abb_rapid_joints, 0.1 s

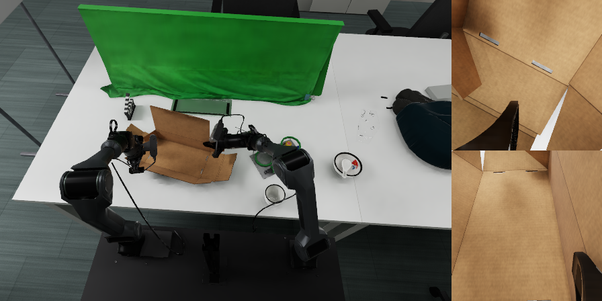R joints 29 128 -81 -90 -40 60, 398 80 64, 18 84 -52, 97 -23 -2, 3. L joints 7 91 -49 0 39 87, 308 343 57, 24 6 -97, -95 -19 -24, 99. Camera -167 -20 934, 52 2 -85, 7 -100 2
T_ROB_R: MoveAbsJ [28.5,128.0,-81.3,-90.1,-40.5,60.4], vmax, fine, tool0;
T_ROB_R: g_MoveTo 2.6;
T_ROB_L: MoveAbsJ [7.3,91.1,-48.9,0.4,38.8,86.9], vmax, fine, tool0;
T_ROB_L: g_MoveTo 99.2;

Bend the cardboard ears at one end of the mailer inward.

T_ROB_R: g_MoveTo 0.0;
T_ROB_L: MoveAbsJ [10.6,90.6,-46.4,-1.5,35.7,90.9], vmax, fine, tool0;
T_ROB_L: g_MoveTo 99.8;
